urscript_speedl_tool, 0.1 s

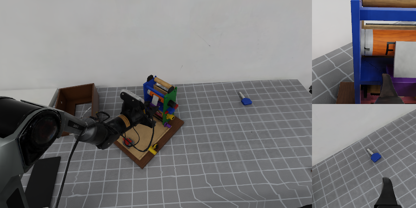R 362 282 265, 18 56 81, 88 29 -39, 40. L -32 491 417, 63 31 71, 75 0 -66, 31. Camera 597, -2 75 66, 100 3 0

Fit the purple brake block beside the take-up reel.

speedl(in_tool([0.000, 0.000, 0.000, 0.00, 0.00, 0.00]), a=5) # right
rq_move(151) # right
speedl(in_tool([0.000, -0.001, 0.004, 0.00, -0.02, 0.02]), a=5) # left
rq_move(141) # left
